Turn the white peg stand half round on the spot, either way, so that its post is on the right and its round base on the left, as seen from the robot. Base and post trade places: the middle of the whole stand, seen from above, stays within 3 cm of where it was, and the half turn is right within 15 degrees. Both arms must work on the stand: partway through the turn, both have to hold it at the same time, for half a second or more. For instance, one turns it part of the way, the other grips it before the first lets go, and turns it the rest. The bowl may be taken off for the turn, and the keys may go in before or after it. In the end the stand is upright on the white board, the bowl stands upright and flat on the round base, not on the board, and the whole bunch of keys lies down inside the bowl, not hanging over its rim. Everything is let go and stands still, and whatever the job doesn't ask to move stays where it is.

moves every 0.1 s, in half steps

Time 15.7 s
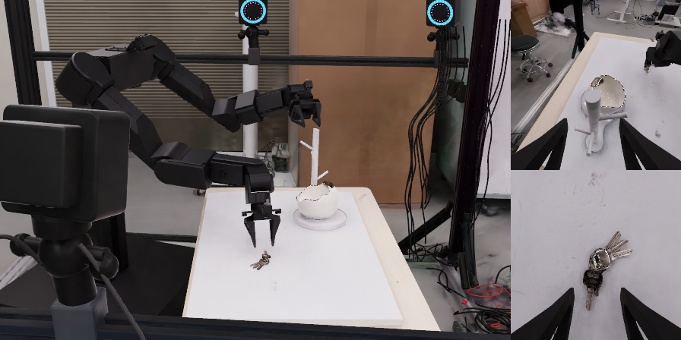C520 R503694620507591458401500483046e433654666 L544637727524542412404499474051e474642808

hold
hold
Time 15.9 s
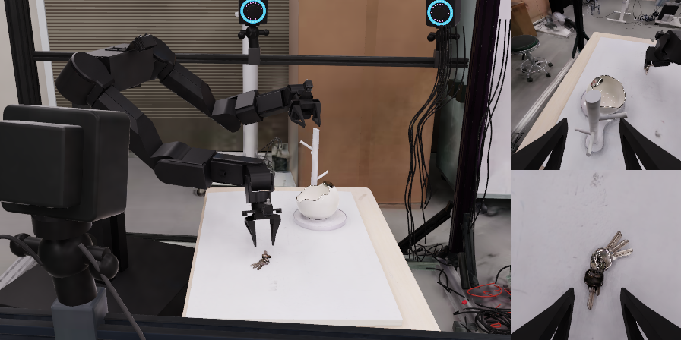C520 R503693620507591458401500483046e433654666 L544637727524542412404499474051e474642808

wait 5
R504512494
R509520488
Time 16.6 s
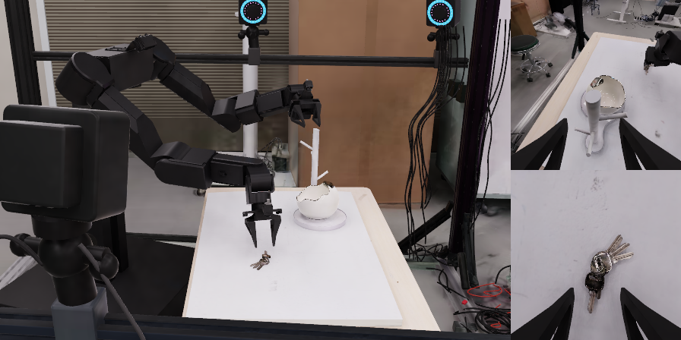C520 R504694618508590457402500483046e433653665 L544637727524542412404499474051e474642808

R506530494
R504534494
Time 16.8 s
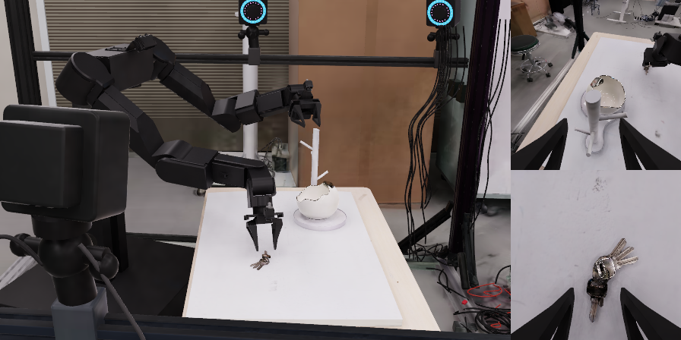C520 R505696617508590456402500483046e434652665 L544637727524542412404499474051e474642808

R500530500
R497524503
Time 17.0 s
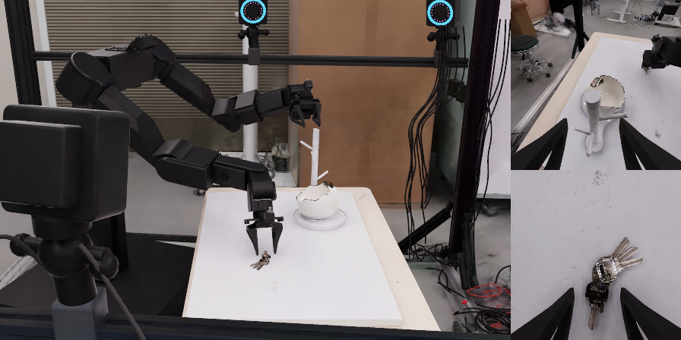C520 R504699617507590457401500483046e434652664 L544637727524542412404499474051e474642808

R501512502502502499495
R501506504502502499495e500496489
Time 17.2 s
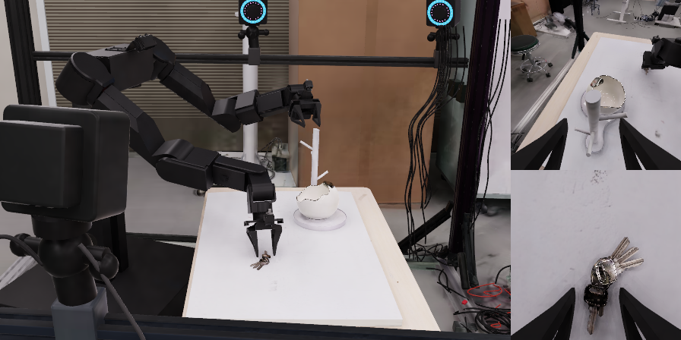C520 R504700617507590458401500484042e434652664 L544637727524542412404499474051e474642808

R502502506504500499494e500496489
R502496495496498501494
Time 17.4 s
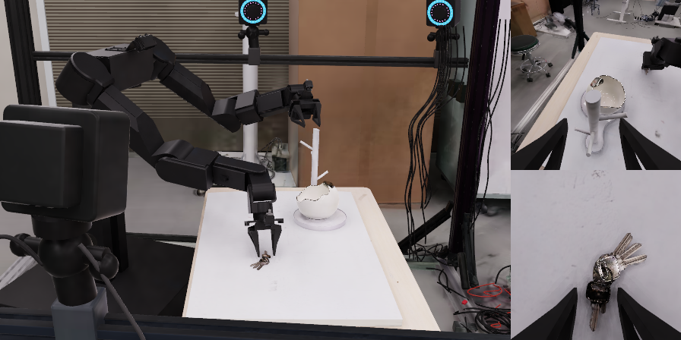C520 R505700618508590458401501484038e434651663 L544637727524542412404499474051e474642808

R499500498498500501494
R501502502501500502494
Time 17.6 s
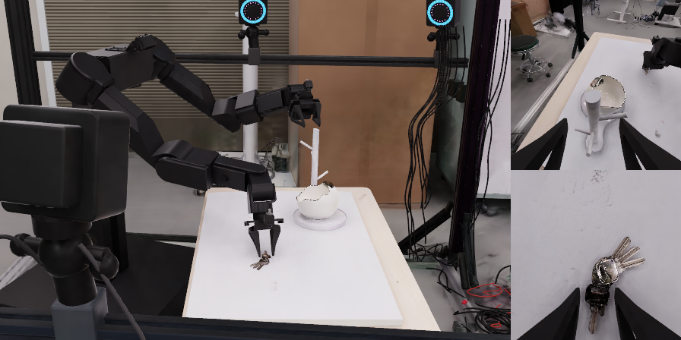C520 R504700617507590457401500484033e434651663 L544637727524542412404499474051e474642808

R501502504503500501494
R501500504502500499494
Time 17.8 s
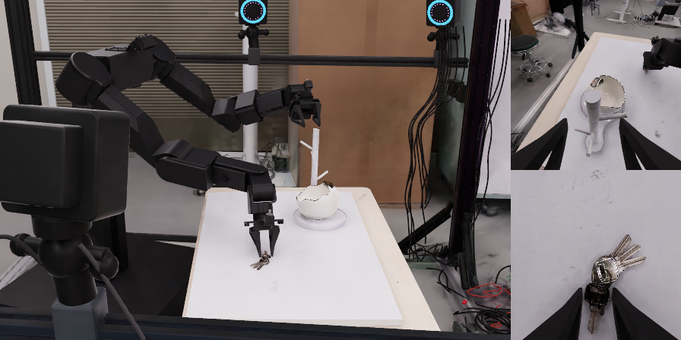C520 R504700617507590458401500483029e434651663 L544637727524542412404499474051e474642808

R503498501500500500494
R503498501500500500494
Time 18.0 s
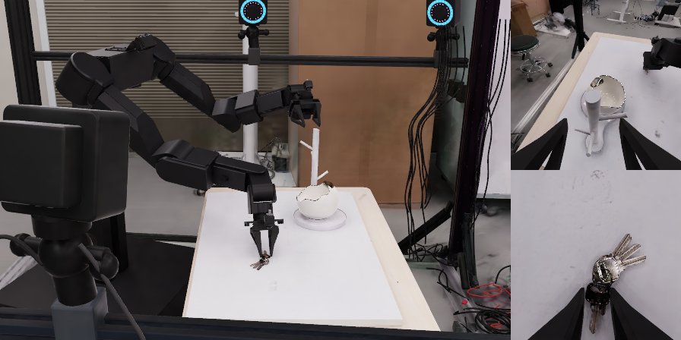C520 R504700617507590458401500483025e435651663 L544637727524542412404499474051e474642808

R503498501500500500494
R502498499500500500495
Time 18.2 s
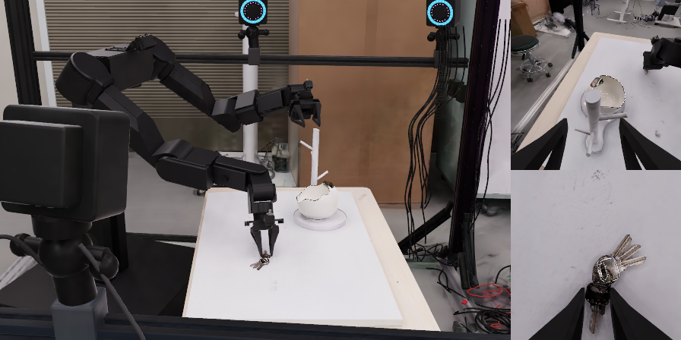C520 R505700617507590458401500483025e435651663 L544637727524542412404499474051e474642808

R501500502500500500495
R498502501500500500507
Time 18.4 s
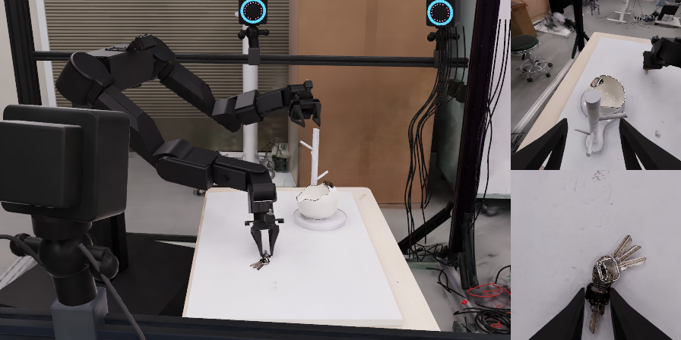C520 R505700617507590458401500483025e435651663 L544637727524542412404499474051e474642808

R500500500
hold
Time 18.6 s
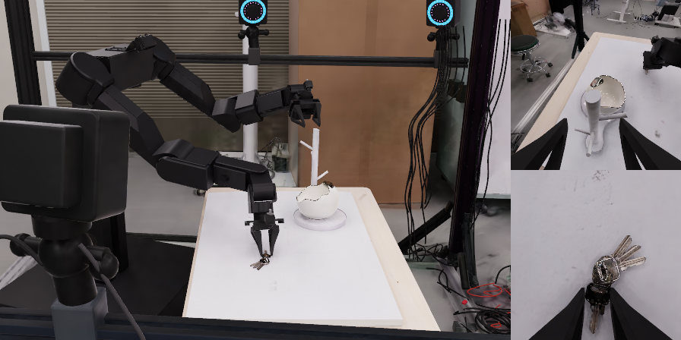C520 R505700617507590458401500483025e435651663 L544637727524542412404499474051e474642808

hold
R499486504
R499470504
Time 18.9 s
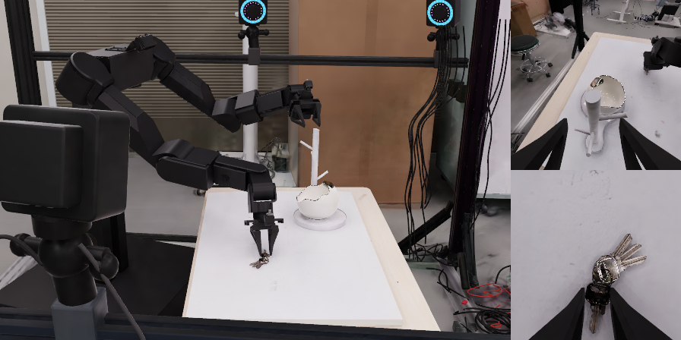C520 R504699618506591460401499484025e435651663 L544637727524542412404499474051e474642808

R506438506
R510420509496496495500
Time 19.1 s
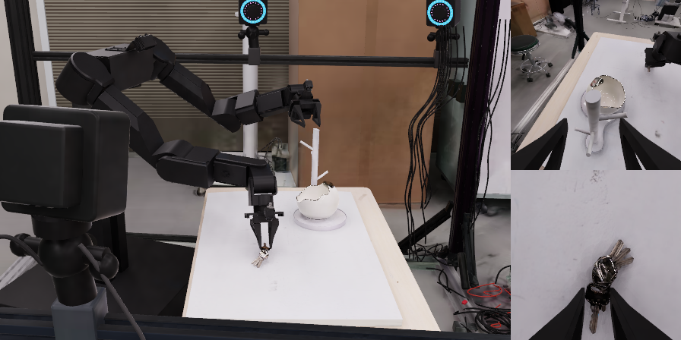C520 R504693620505592460401498484025e435651663 L544637727524542412404499474051e474642808

R520406527492474490500
R525402540489456487500e462532482
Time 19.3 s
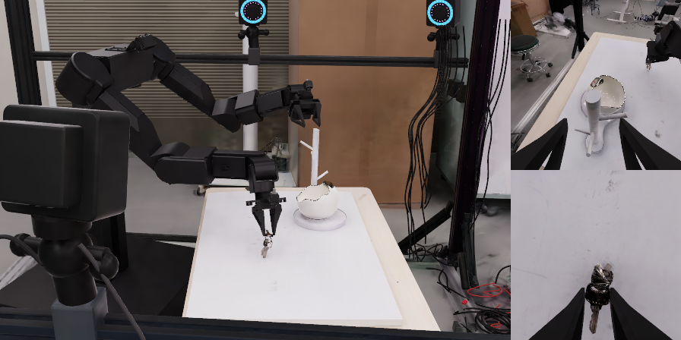C520 R507685624512591461404500472025e433652662 L544637727524542412404499474051e474642808

R524398553488448485500e461532480
R526390554486444484500
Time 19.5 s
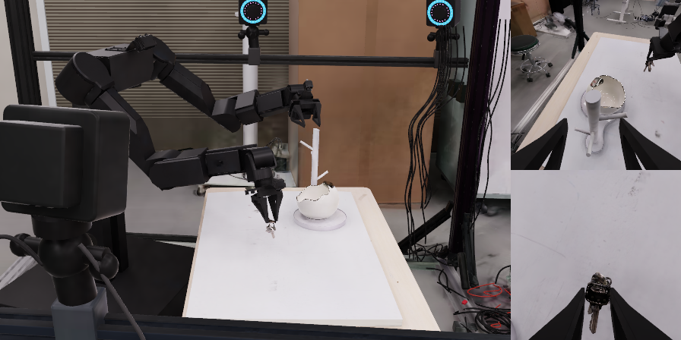C520 R509677630521590462411502454025e430655661 L544637727524542412404499474051e474642808

R534398569487444481500
R539414584489444481500
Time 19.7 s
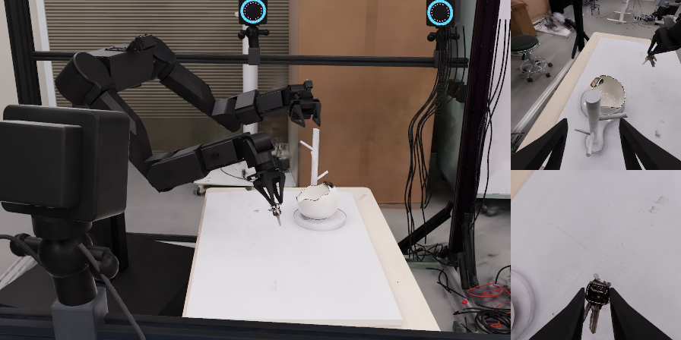C520 R514667637534587464422505437025e428656660 L544637727524542412404499474051e474642808

R530446583490444484500 L505508483
R524470578491442488500 L509516467
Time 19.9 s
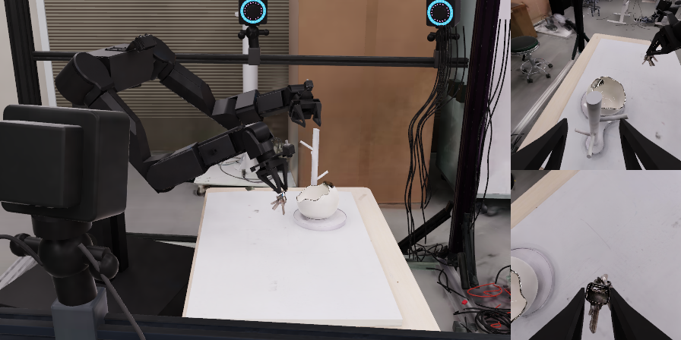C520 R517662646545584471438506422025e428657661 L545637726524541412404499473051e474642808

R523482575491444488500 L514528450
R524484572491446486500 L510532433
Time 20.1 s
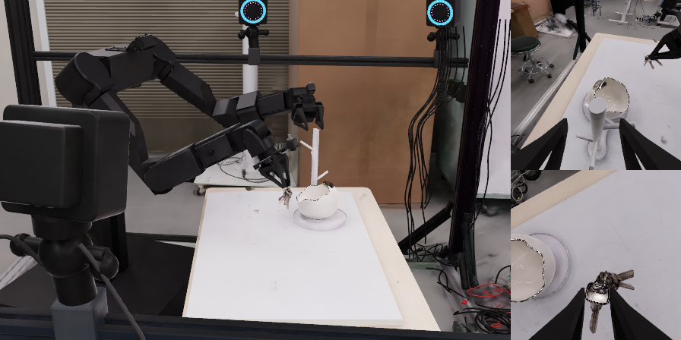C520 R521661654553582479455506411025e426658660 L546639722525541412404500473051e475642804

R528488581491444488500e493496475 L507528444
R527494586490444489500e498490471 L505520460
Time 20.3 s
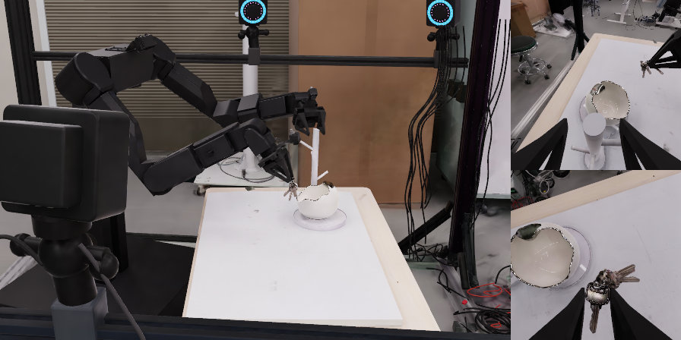C520 R524661663560579490475507403025e426658658 L547641717524541412404499473051e476642801

R526494576488448490500 L504512482503500501460
R528490577492450490500 L500506489503500501460
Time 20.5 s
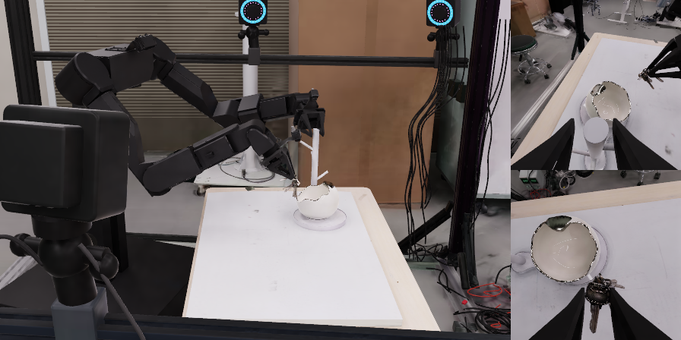C520 R526661672564577499494504400025e426657656 L548642716524542412404499473028e477642800

R528488566493458492500 L497504492502502499463
R524494549492466495500 L497504491502502499481
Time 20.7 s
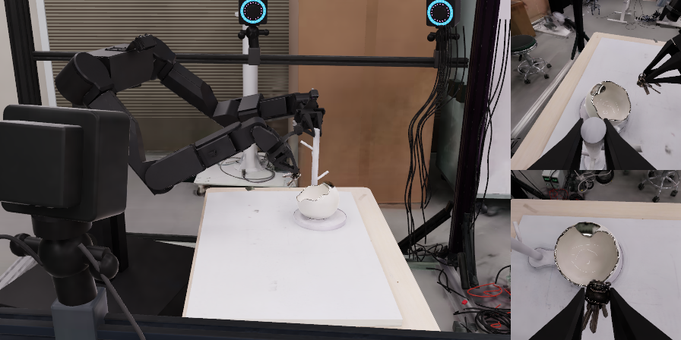C520 R529659678566575507509502400025e427655656 L548642716524542412404499474019e477642800

R515500531495478498500e513478478 L497504492500500500481
R509504518497486499500e509480478 L497504492500500500481
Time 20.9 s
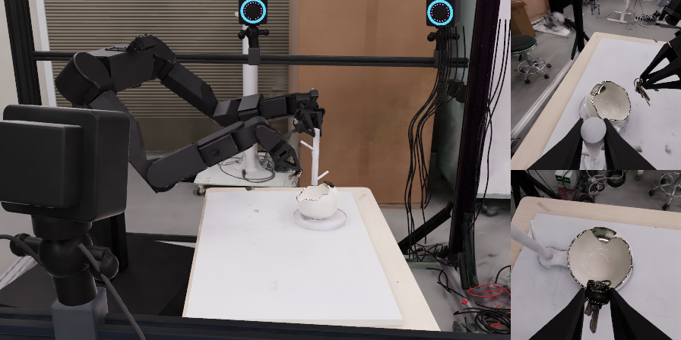C520 R530659682566574512516502401025e429653655 L548642716524542412404499474019e477642800

R504502499495494498500 L495504493
R501502496 L497504492
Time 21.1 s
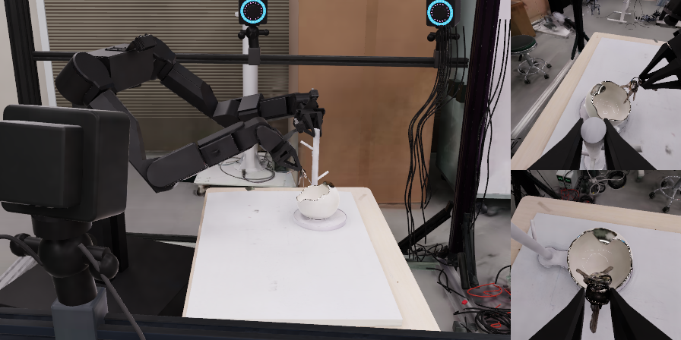C520 R531659682566574512517501402025e429652653 L548642716524542412404499474019e477642799

L496504495
L496502495
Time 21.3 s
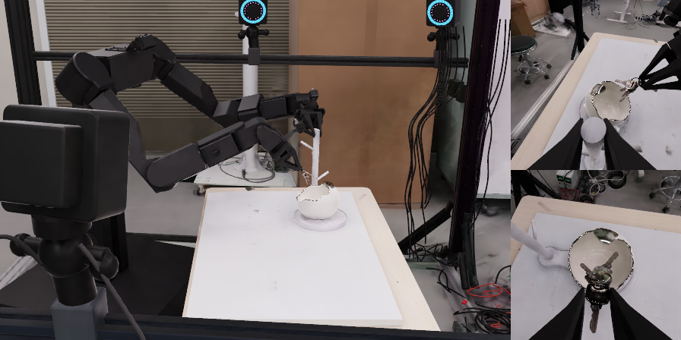C520 R531659682566574512518501402025e429652653 L548642715524542412404499474019e477642799

hold
hold
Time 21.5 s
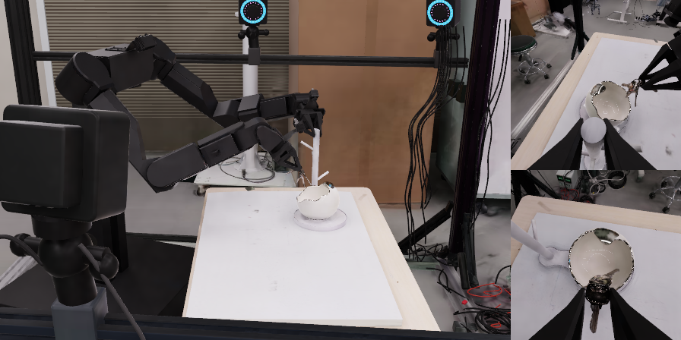C520 R531659682566574512518501402025e429652653 L548642715524542412404499474019e477642799

hold
hold
